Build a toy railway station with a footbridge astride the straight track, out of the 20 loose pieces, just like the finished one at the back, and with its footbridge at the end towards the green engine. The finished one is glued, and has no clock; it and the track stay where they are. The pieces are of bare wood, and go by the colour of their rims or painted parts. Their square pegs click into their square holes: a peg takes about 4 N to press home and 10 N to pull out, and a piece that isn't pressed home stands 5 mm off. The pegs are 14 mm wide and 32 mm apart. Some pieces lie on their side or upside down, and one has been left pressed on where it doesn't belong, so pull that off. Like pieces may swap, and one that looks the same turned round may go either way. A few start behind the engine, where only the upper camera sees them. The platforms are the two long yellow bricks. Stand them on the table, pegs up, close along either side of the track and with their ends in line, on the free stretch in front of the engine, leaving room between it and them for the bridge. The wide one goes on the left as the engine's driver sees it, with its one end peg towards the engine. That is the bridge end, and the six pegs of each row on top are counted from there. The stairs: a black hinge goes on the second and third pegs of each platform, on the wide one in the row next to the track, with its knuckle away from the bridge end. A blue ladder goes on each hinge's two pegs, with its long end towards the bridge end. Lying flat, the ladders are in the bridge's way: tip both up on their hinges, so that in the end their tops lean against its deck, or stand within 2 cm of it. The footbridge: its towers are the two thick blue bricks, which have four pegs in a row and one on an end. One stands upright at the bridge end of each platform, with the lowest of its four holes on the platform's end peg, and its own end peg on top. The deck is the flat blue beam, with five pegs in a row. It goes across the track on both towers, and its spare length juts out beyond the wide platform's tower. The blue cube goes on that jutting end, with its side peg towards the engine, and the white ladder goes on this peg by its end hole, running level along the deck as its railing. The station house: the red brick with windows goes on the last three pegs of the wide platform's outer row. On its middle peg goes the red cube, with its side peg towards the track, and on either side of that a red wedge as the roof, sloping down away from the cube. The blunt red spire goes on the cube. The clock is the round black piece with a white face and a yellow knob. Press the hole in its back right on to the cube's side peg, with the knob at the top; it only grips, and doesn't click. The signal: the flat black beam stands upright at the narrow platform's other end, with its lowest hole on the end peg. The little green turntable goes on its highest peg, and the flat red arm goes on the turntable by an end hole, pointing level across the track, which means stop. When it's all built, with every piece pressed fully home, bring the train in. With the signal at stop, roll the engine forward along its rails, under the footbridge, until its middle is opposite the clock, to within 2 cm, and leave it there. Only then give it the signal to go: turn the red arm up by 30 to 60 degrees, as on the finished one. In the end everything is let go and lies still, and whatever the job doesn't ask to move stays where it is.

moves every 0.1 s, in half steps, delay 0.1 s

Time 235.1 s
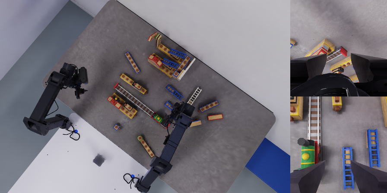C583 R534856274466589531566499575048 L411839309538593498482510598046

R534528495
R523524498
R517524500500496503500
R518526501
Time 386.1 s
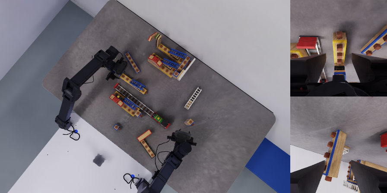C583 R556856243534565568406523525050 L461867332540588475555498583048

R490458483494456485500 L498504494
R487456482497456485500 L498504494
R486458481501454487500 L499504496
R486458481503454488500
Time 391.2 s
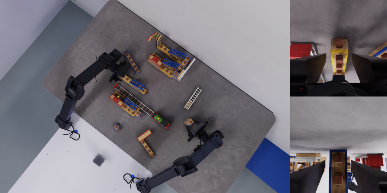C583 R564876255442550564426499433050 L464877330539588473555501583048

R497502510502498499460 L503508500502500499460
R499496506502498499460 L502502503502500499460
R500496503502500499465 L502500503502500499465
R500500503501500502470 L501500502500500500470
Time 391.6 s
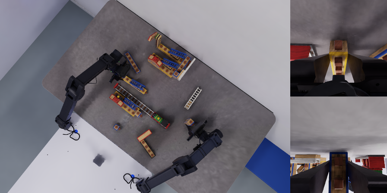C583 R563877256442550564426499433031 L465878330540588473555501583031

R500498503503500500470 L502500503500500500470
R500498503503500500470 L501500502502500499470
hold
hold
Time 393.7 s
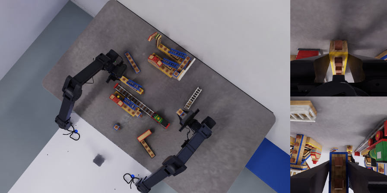C583 R547855272442552563432511428032 L459878330540587473555500584032

R468484531500498497490 L492492506
R464488536500500500490 L498492501
R448482548502498499490 L498492501
R463484534 L498492501
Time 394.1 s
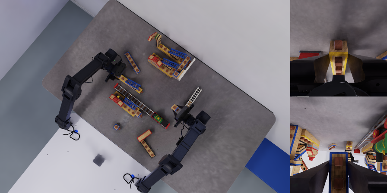C583 R538852279441552562434512426032 L458878331540588473555500584032

R468492531500498500490 L500496500
R464500536 L500500500
R445502547497498502490 L500504500
R459502535 L500504500
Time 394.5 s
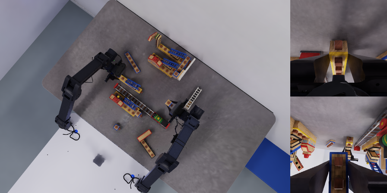C583 R529851285439551560436512424032 L458878331540588473555500583032

R466508532497500502490
R465514537497500502490
R449518545495498504490
R460510534
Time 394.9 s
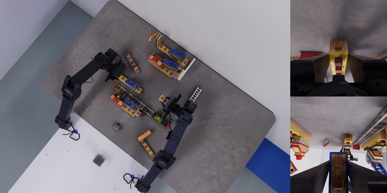C583 R520853291436551557437509422032 L457878331540588473555500584032

R466512532497500502490
R464518536497502502490
R449526542498500504490
R461516531
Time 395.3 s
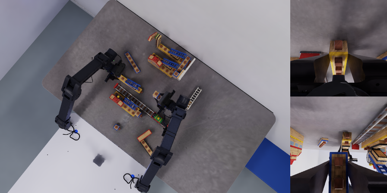C583 R511856297433551555439505421032 L457878331540588473555500584032

R468526524497502502490
R467538519495502504490
R460546519
R469548508497502502490
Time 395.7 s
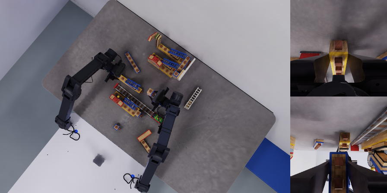C583 R502861300431550552440501420032 L457878331540588473555500584032

R490540500
R505534496
R506522498
R504512502
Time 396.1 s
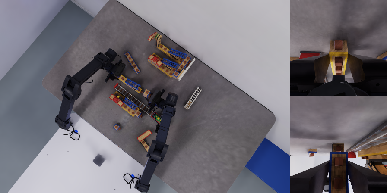C583 R498870299430550551440498420032 L457878331540588473555500584032

R502506506
R500506510
R498508511
R497510510
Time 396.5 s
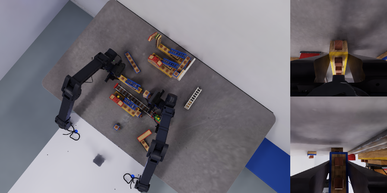C583 R498872298430550552440499420032 L457878331540588473555500584032

R499514508
R500516507
R503510508
R503504508
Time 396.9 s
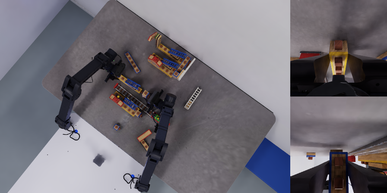C583 R497874299430550552440499420032 L457878331540588473555500584032

R505502506
R505502506
R505502506
R505502506
R504502505
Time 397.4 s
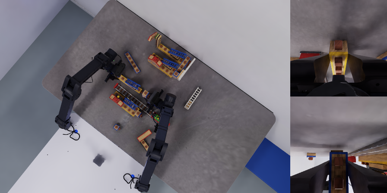C583 R497874299431550552440500420032 L457878331540588473555500584032

hold
hold
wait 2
R498504504498500501490 L497504500500500503490
R494508509 L496506498
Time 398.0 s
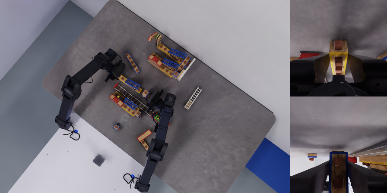C583 R497875300431550553439500421032 L457878331540588473555500584032

R491510509 L497506500
R492508506 L497506500
R495502506 L497504500
R495498506 L497506500
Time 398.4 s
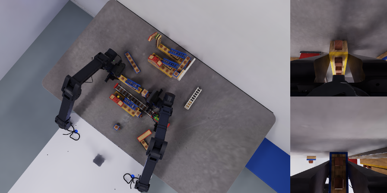C583 R495877301431550552439499421032 L457878331540588473555500584032

R495498506 L497506500
R495498506 L497504500
R495498506 L497504500
R496498505 L497504500
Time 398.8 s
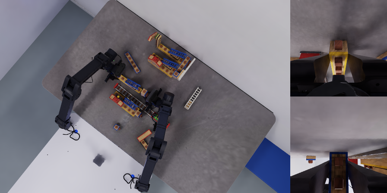C583 R494877302431550552439499421032 L457878331540588473555500584032

R494498505 L497504500
R492498506 L497504500
R492496506
R495498504
